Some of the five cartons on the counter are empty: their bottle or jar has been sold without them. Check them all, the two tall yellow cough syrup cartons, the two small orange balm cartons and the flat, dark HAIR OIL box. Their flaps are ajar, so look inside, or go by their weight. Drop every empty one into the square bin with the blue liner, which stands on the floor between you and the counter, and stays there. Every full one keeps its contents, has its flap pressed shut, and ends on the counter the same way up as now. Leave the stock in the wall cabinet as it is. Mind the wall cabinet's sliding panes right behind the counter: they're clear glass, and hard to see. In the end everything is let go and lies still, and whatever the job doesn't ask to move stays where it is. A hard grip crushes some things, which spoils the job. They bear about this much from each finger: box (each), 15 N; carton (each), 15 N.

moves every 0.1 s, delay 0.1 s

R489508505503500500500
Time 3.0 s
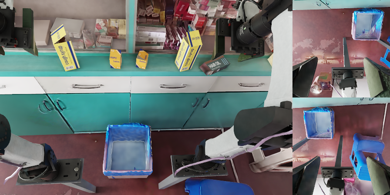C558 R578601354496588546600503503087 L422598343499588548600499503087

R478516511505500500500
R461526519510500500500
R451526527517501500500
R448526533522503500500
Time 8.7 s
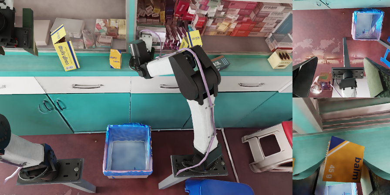C558 R513669409504548588600500495053 L422598343499588548600499503087

R501496499500500500506
R501492499
R501487499
R501483499
R501483499
R501484499
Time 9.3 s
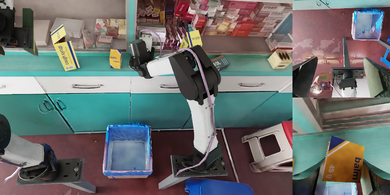C558 R513669409504548587600500495053 L422598343499588548600499503087

R501484499
R501484499
R501484499
R501484499
R501484500
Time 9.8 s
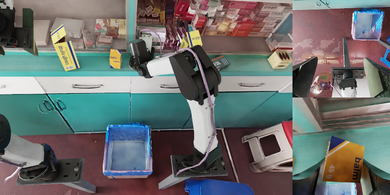C558 R513668409505549587600499495053 L422598343499588548600499503087

R500486501
R499490502
R500496502
hold
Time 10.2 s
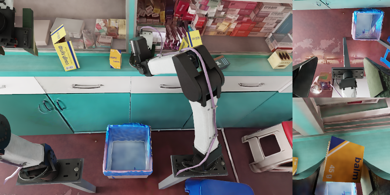C558 R513664409504548587600500495053 L422598343499588548600499503087

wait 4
R498500485
R496499470
R494498445
R490497427
R486503419502502501500
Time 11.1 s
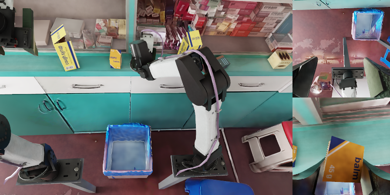C558 R513664399503550587600498497053 L422598343499588548600499503087

R489509419502504502500
R495525426502507501500
R500538430503508501500
R501551437503508501500
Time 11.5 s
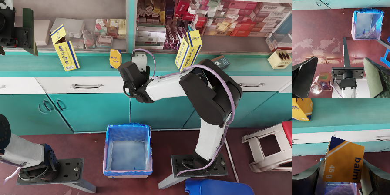C558 R506667373500551586600497502053 L422598343499588548600499503087

R502558442504508502500
R502565448504509502500
R505571447503508501500
R507572450504508501500
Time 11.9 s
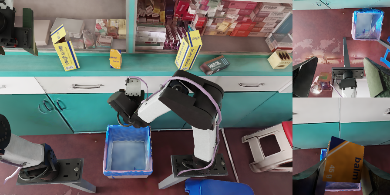C558 R503680356500551586600498502053 L422598343499588548600499503087

R508572453505508502500
R511576464505508502500
R510577475506508502500
R509575489506507503500
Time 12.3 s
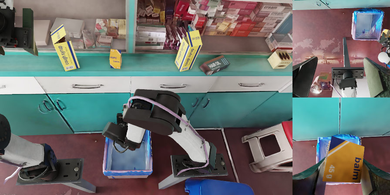C558 R501707339502553585600496500053 L422598343499588548600499503087

R510573495506506503500
R513557498506504502500
R513544498506503501500
R514525498506503500514
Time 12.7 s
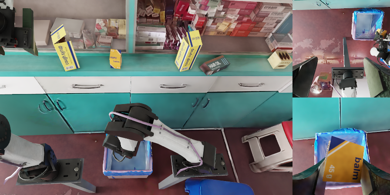C558 R500729337503552585600499497053 L422598343499588548600499503087

R514514498505503499500
R518509497505502497531
R522508496504502495522
R523509495504502494512
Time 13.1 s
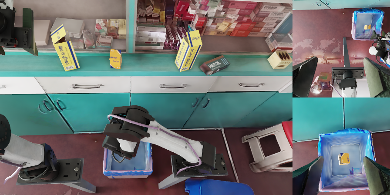C558 R498732338502551586600504496081 L422598343499588548600499503087

R524509495504502494500
R524510495504502494500
R522509495503502494500
R516505496502501496500
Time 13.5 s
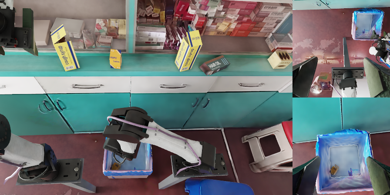C558 R500734337504549587600502495087 L422598343499588548600499503087

R510500498
R507500499
R503500500
hold
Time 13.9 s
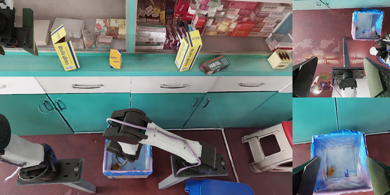C558 R503734337506547588600499494087 L422598343499588548600499503087

hold
R507490505500498500500
R513478511
R522459521500495500500
R518441532501493503500
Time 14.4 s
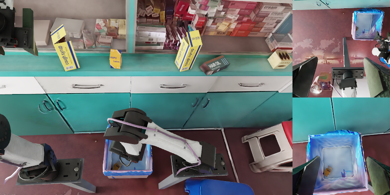C558 R510733336507547588600495495087 L422598343499588548600499503087

R507427540502491508500
R499425542503488510500
R498425542503485509500
R502425541503483508500
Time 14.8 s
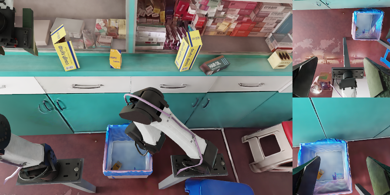C558 R524714346507547588600494495087 L422598343499588548600499503087

R504425541504482507500
R506425540505481506500
R507427539505480505500
R510429538504479504500
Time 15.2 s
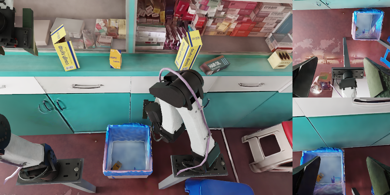C558 R535692357501546589600498500087 L422598343499588548600499503087

R515434535502479501500
R520442530500478498500
R521449527497477497500
R520450529497477497500
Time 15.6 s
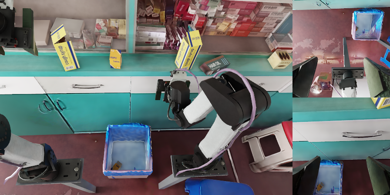C558 R545671369494539592600502505087 L422598343499588548600499503087

R519446532498476498500
R519444531499476499500
R520442530500476500500
R520439530501477500500
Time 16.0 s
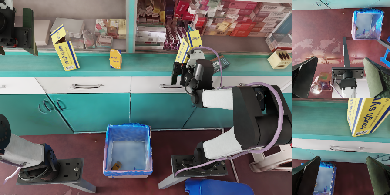C558 R559656381488541590599500513087 L422598343499588548600499503087

R519437528503477501500
R518437527504478501500
R511451520503480501500
R505465513501482501500
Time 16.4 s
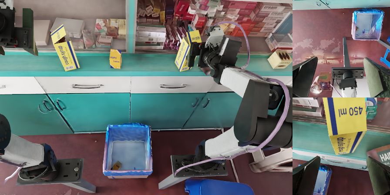C558 R573637394478539589597500524087 L422598343499588548600499503087

R496478504501485501500
R493482500502487501500
R492483499504489501500
R493481501505491501500
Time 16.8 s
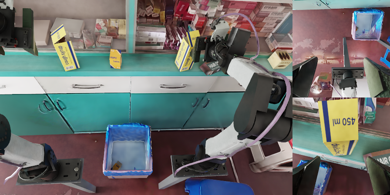C558 R574635395472543586595502530087 L422598343499588548600499503087

R495478504506492500500
R496477504507492500500
R496480504507493500500
R495487501505494501500
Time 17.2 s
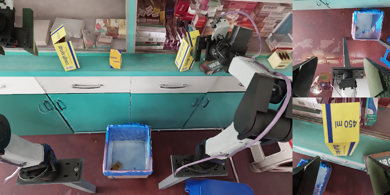C558 R574632396469542585594501534087 L422598343499588548600499503087

R494491500503496501500
R496492501503498501500
R499493501
R500493502
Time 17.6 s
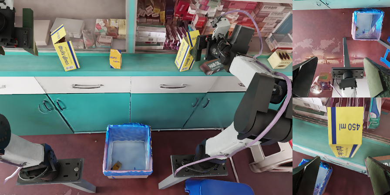C558 R573631396465540585593502538087 L422598343499588548600499503087

R500494502
R501494502
R501494502
R501495501
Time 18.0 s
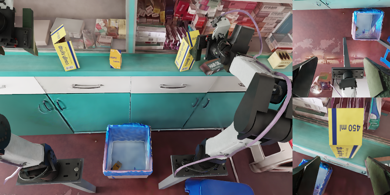C558 R573631396464539585592502538087 L422598343499588548600499503087

R501496500
R501497500
R501498500
R501498500
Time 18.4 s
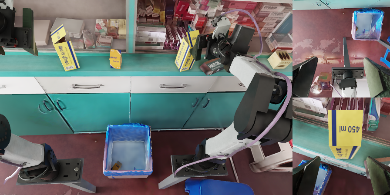C558 R573630396465539585592501538087 L422598343499588548600499503087

hold
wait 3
R499503503
R498506506
R497508509
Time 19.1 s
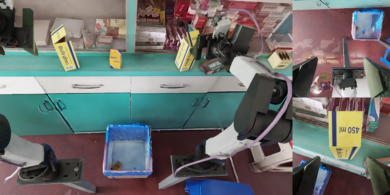C558 R573630396465538586592501538087 L422598343499588548600499503087

R496512511
R496516513
R494521514497501500500
R492526516496501500500
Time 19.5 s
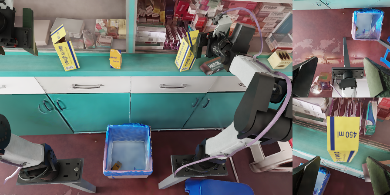C558 R573629398465536587593500538087 L422598343499588548600499503087

R490527518496501500500
R491528521497501500500
R491529521497501500500
R491529521
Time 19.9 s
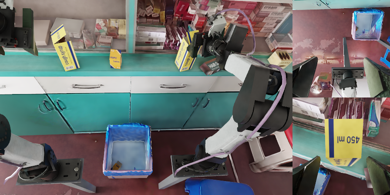C558 R571633403465536586593500538087 L422598343499588548600499503087

R490528521
R490527520
R490528520
R493524514498501500495
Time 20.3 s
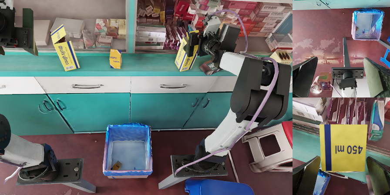C558 R569638408465537586593500537087 L422598343499588548600499503087

R495520509497501499495
R496516505497501499493
R495516504497500500493
R495517503497500500493
